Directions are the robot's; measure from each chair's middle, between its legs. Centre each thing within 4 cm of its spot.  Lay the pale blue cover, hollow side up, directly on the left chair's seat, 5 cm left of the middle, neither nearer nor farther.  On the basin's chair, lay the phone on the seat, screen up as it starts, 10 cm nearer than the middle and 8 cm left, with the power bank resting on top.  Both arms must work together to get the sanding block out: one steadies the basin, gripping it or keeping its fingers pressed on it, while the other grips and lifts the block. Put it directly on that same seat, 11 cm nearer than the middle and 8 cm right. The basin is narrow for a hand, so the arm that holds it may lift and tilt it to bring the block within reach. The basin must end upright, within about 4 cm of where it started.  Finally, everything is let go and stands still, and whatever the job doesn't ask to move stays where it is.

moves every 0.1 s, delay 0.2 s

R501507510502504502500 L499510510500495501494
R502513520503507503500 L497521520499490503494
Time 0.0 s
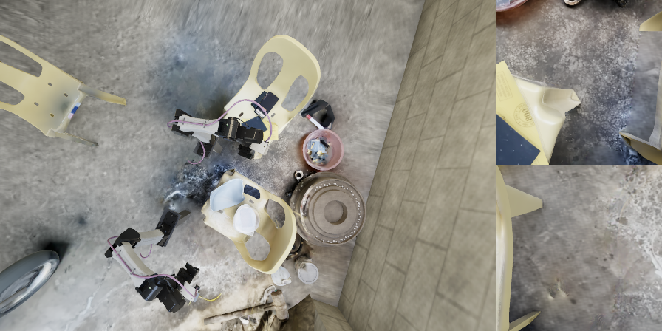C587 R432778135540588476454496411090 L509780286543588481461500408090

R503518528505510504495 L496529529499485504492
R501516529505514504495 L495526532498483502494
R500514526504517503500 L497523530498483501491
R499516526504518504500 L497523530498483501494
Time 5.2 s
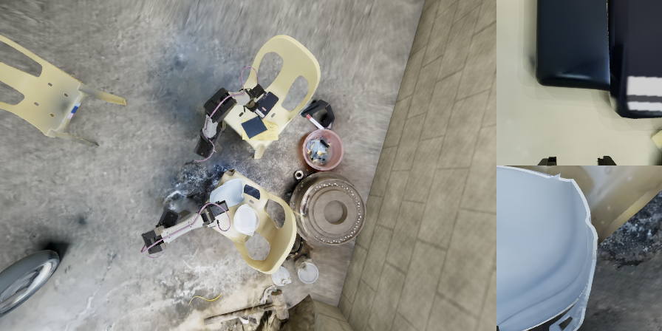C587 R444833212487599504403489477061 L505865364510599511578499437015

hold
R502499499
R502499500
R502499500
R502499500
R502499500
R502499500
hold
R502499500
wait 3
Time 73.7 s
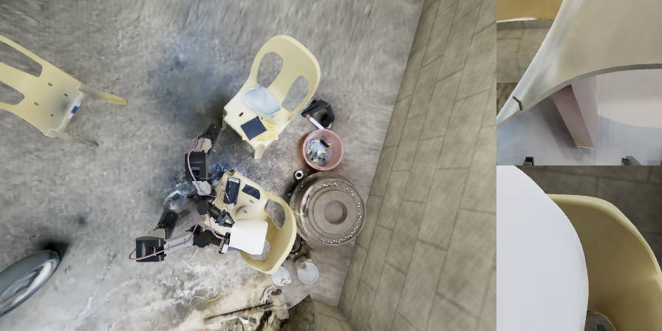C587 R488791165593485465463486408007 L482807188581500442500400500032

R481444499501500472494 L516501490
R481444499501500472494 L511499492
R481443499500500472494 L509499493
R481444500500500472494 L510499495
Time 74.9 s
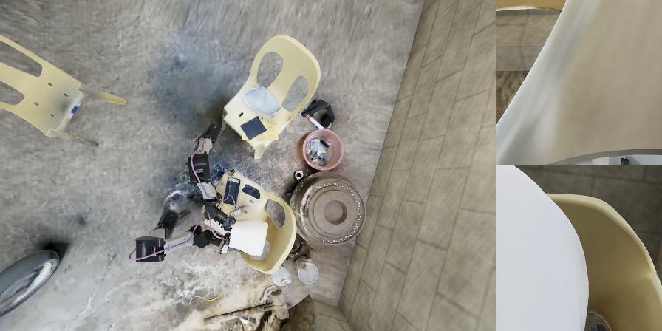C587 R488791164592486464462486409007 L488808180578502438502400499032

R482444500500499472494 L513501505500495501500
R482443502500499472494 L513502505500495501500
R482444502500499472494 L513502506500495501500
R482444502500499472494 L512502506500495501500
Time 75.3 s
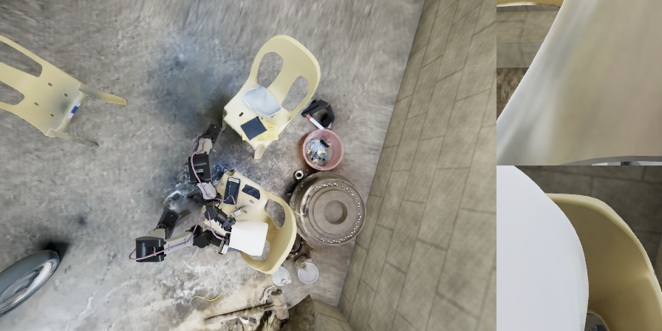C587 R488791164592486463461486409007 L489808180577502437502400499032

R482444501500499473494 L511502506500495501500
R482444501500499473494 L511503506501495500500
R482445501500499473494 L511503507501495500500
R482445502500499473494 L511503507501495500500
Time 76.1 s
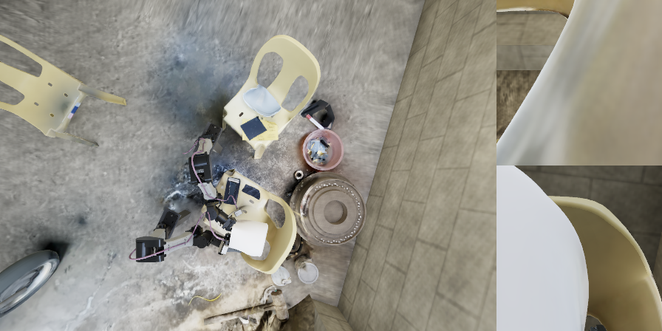C587 R488790163592485463461486409007 L490808180578502438503400501013

R482445501500500473494 L506502505502497500488
R482445501500499473494 L506502505502497500490
R482445501500499473494 L506502505502497500490
R482445502500499473494 L506502505502497500490
R482445502500499473494 L506502505502497499490
R482445502500499473494 L506502505502497500490
R482445502500499473494 L506502505502497500490
R482445501500499473494 L506502505502497500490
R482445501500499473494 L506502505502497499490
R482445502500499473494 L492501509502497500490
R482445502500499473494 L479500513502497500490
R482445501500499473494 L466499517502497500490
R481445499501501473494 L454498518502498500490
R480446496502502473494 L447494516
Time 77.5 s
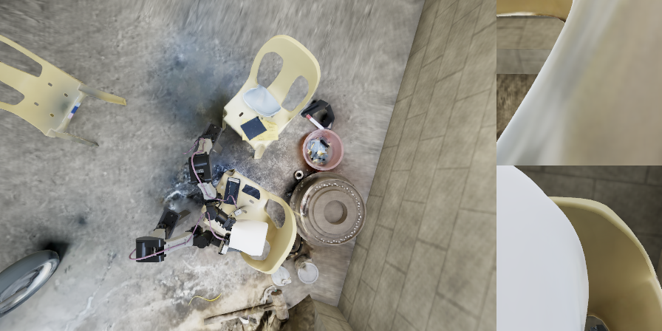C587 R488790164593485466463486408007 L490808182580502440503400501013

R479445494502504473494 L441492513
R479445494502504472494 L441489513499503499490
R480445494502503473494 L443485513498503500490
R480445495502502473494 L446481514496502500490
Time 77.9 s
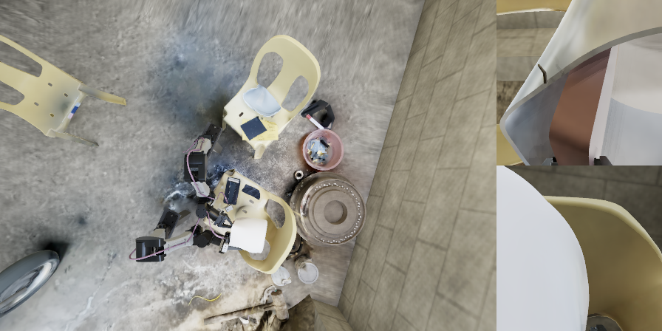C587 R489790166593485467465485407007 L478810186582504443503400497012

R481446498501501473494 L447477515495502500490
R481446499501500473494 L447482515494502501490
R482446500501500473494 L448488516495502501490
R482446500501499473494 L454499513500508503490
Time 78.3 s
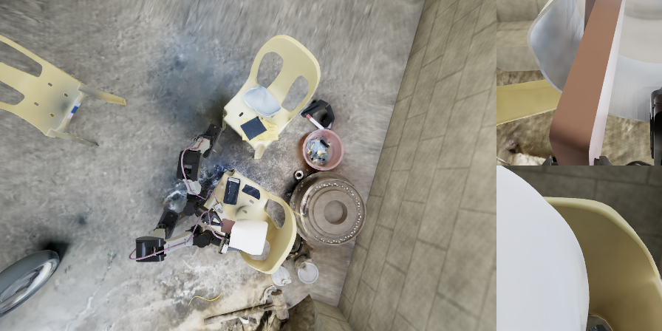C587 R488790165592485465463486408007 L463809189582504443501400495012

R482446500501499473494 L460508512505514506490
R483454505504502480494 L467519509510518508490
R484462509507504487494 L468525505511522509490
R485471511510507494494 L467532502513525510490
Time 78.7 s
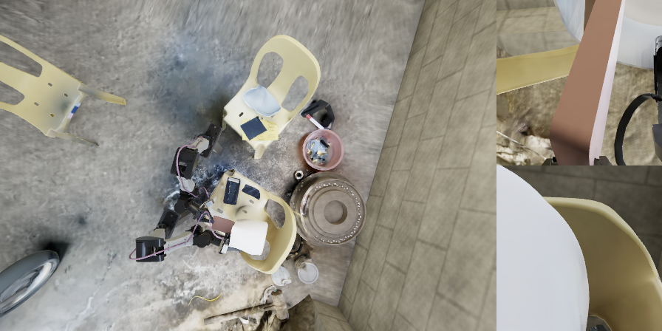C587 R488790164592485465462486408007 L452812193579508439503400491012

R489483515512507502494 L465539501515526510490
R495498514514507509494 L464537500515527511490
R500513512514508515494 L463533500513527512490
R500524510513509520494 L465531500512526512490
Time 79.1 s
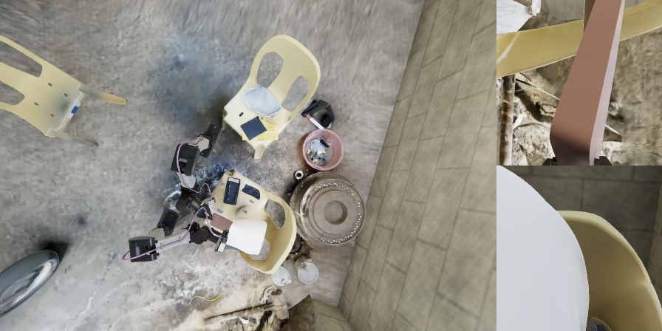C587 R485785169590488458457492410007 L449825194567524430507404473012

R498530509513509522494 L468529500511525512490
R495530508513510522494 L471530499507519509490
R493527507514511520494 L472534500503514507490
R491521506515514518494 L475540500501510504490
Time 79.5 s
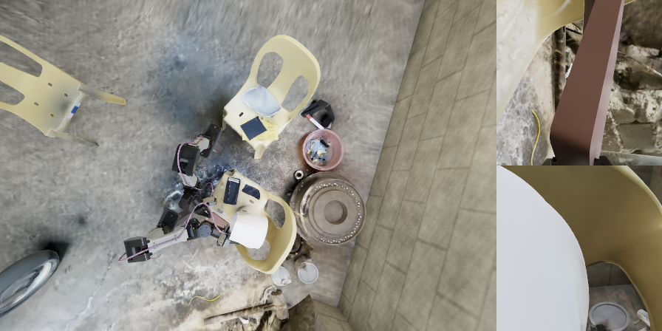C587 R485792174587512453453492412007 L444837194550541424509410458012

R491519504515516516494 L478542501499508503490
R490522503514518516494 L480529498496507503490
R489531501513520518494 L480515496493506504490
R485540499510520522494 L479504494492506504514
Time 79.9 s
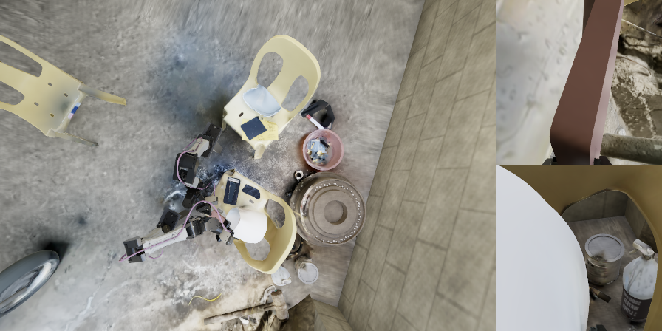C587 R483796179579536450449494414007 L443853196546548425509414450012

R481546498508520526494 L479500495492506504500
R477546496507519527494 L479502496494506503506
R476544497507518527494 L479504498495505503495
R474541497507517527494 L479505499496505503500
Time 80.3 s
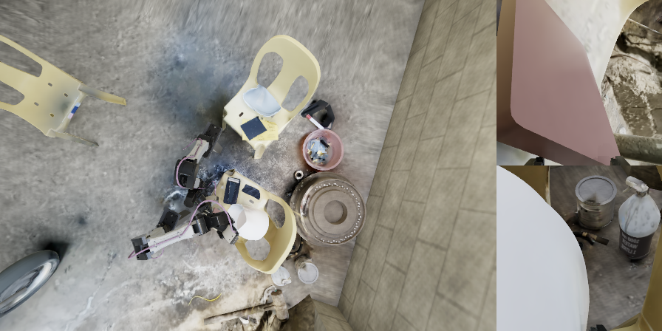C587 R483802182564557448437499422007 L442858195545547424509413452024

R474539496506516528494 L478505499496505503500
R473538493505515529494 L478504498495505502506
R470539492504514531494 L479504498495505502506
R467541488503515532494 L479504497495505502508
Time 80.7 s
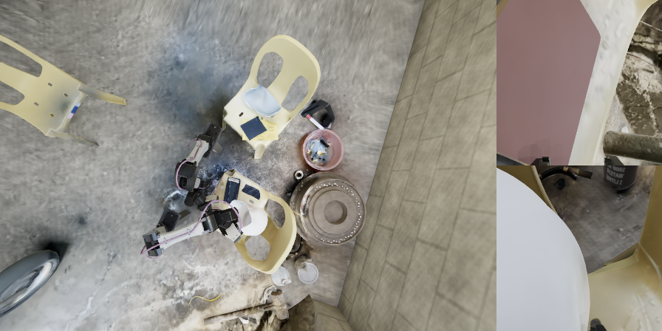C587 R483809186546575452428500430007 L442862196545547424510413452021

R464543486503514533494 L480503497495505502505
R461549484505515531494 L475497504495504502500
R459552483507515529494 L470492511495504502500
R459553482509516528494 L467486518496504502500
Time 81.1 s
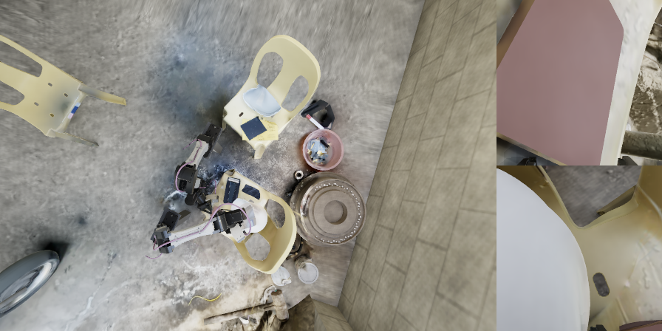C587 R483816188528587460419499441007 L441866197544547423509413452029

R460552481510515527494 L470484522496503502500
R461551482510514526494 L475470521501505501507
R462547485509511525494 L478460518505506500507
R462543489508508524494 L482455513506506500500
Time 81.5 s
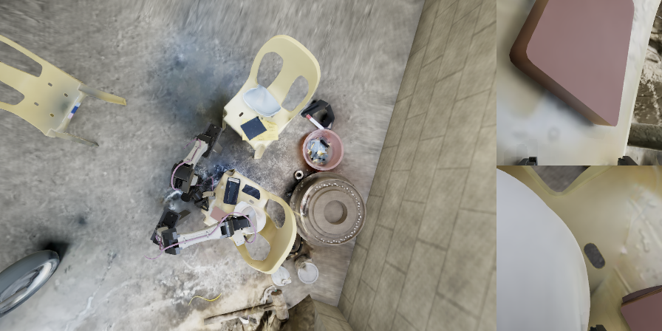C587 R482827184513595472410500457007 L435866202543547423508413452031

R462535495504503523494 L483461511508507499509
R460528497501499523494 L485478516511507498509
R459523498499496523494 L486488518513508498505
R459521499498494523494 L485490516511508498500
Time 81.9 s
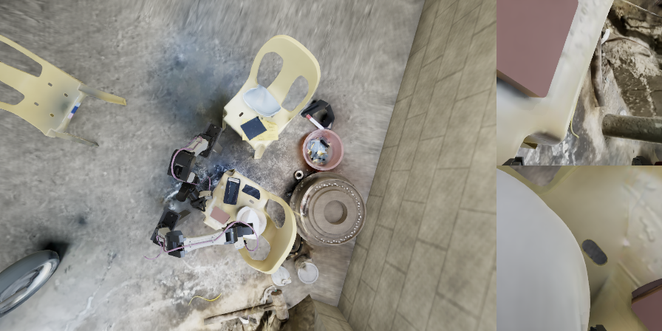C587 R483833181508598481405502470007 L433852203542548423508414450042

R459521497497494523494 L483489512508508499500
R459521497497494523494 L483488509506508500500
R459519496497494522494 L482487507505508501500
R461513496497494520494 L481485504504508501500
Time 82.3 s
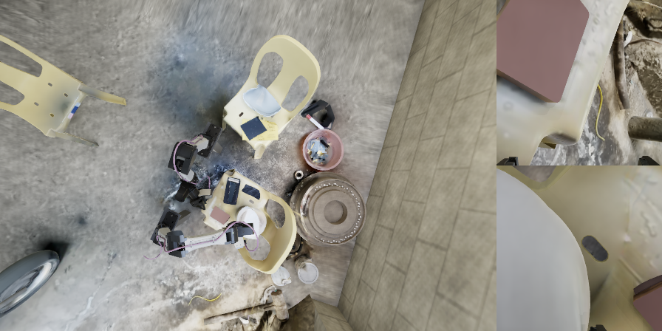C587 R483834181506598482404501471007 L434849207542555428504419441044

R463506497498496517494 L481483502503508501500
R468502497498497514494 L481485502502508501500
R473500497498499512494 L481488502501507501500
R477499497498500510494 L482490501500507502500
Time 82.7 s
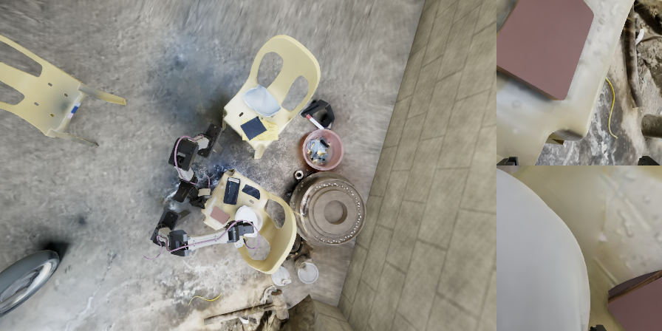C587 R479838181499598482406493467007 L434847209542558430503423437044

R482498497498500508494 L481491500499507502500
R486498497499500506494 L481490499498507502500
R490498498499500504494 L481489498498506502500
R493498498 L481489498498506502500
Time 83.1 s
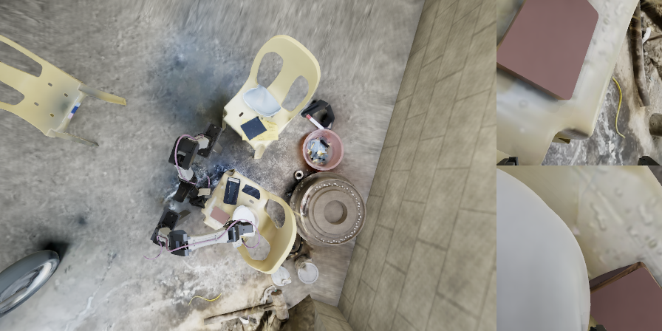C587 R475839181493598481407486466007 L434847209542560432502424435044

R496498499 L485490498498505502500
R498498499 L491494498498503502500
R499498499 L497498499
R500498500 L498500500
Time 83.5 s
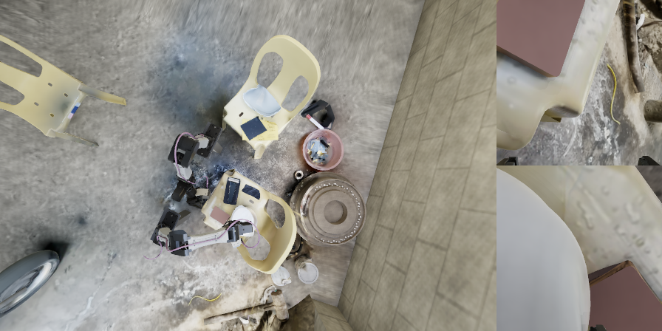C587 R474839181490598480407484466007 L430845209538559429500423436044

R501498500
R501497500
R501497500
R501497500
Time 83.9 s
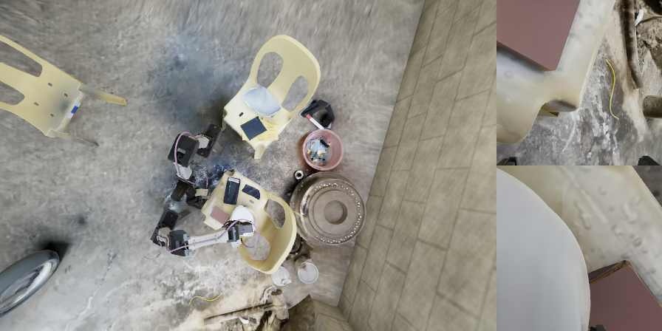C587 R473839180490597480407483466007 L429845209536559428500423436044

R501498500
R504509500
R508520501500501498494
R510529501
R512537502500501497494
R511536501
R508534501
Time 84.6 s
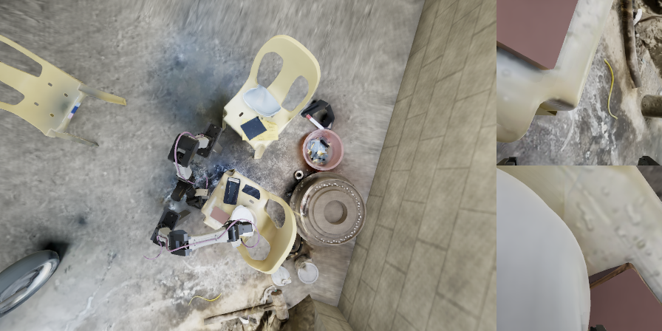C587 R474841180491598480407484466007 L429844209536559428500423437044

R506529501
R505526501
R505522501
R504520501
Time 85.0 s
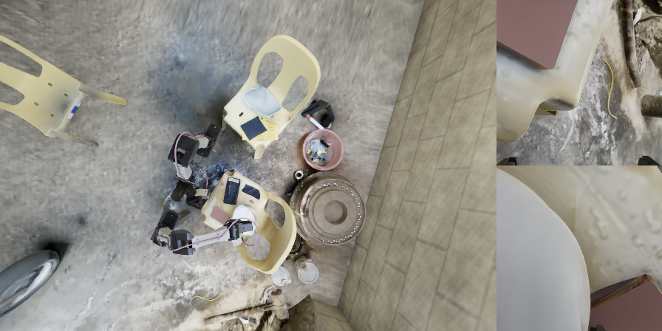C587 R475846181492598480407486466007 L429844209536559428500423437044

R503518501500501501540
R503517501500501501540
R500517501500500503533
R490520500500500507507
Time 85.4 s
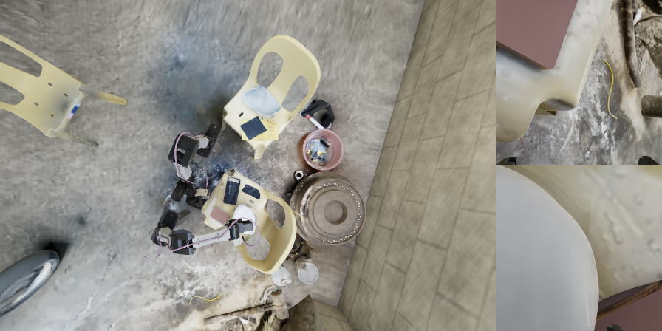C587 R478847181497598480406490466032 L429844209536559428500423437044

R487521500500500508500
R487520500500500508500
R488519500500500508500
R489516500500500506500
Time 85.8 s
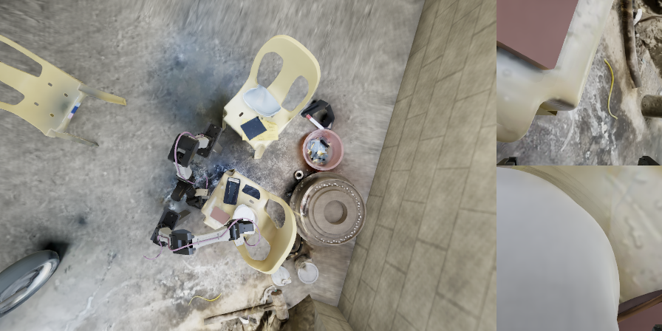C587 R480847181499598480406492466051 L429844209536559428500423437044

R492488504500500504500
R495461509
R499439512
R501425514
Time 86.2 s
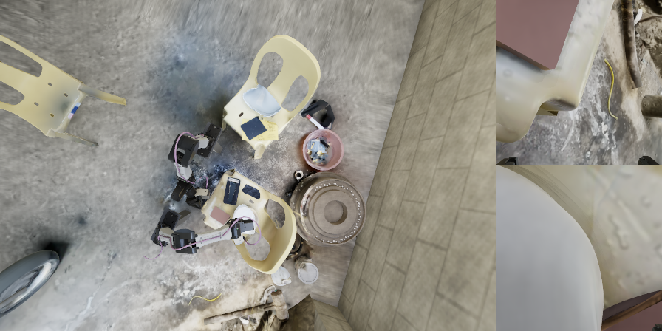C587 R477850181493598480407486466051 L429845209536559428500423437044

R487426506501501495500
R471432498502501493500
R461443492502501491506
R463454490503501490506
